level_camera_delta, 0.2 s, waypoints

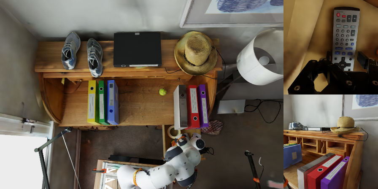R 421 1766 -9, 0 100 0, -92 0 -39, 65. Camera 1794, 0 97 25, 100 0 0

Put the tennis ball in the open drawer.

R497457497500500500499
